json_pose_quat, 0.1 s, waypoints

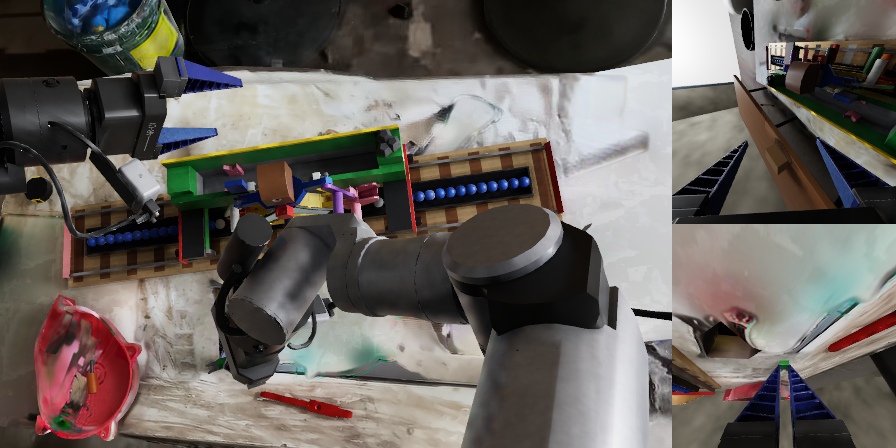R 187 87 20, -21 45 -87, -91 -41 1, 13. L 460 52 206, 26 -77 -58, -19 55 -81, 102. Camera 142 -205 855, 26 17 -95, 3 -99 -17
{"right": {"position": [0.187, 0.087, 0.020], "rotation": [0.135, -0.811, 0.526, 0.216], "gripper": 0.013}, "left": {"position": [0.460, 0.052, 0.206], "rotation": [0.073, -0.144, 0.878, -0.450], "gripper": 0.102}}

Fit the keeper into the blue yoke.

{"right": {"position": [0.188, 0.088, 0.048], "rotation": [0.139, -0.813, 0.522, 0.220], "gripper": 0.000}, "left": {"position": [0.461, 0.052, 0.205], "rotation": [0.072, -0.144, 0.879, -0.448], "gripper": 0.103}}
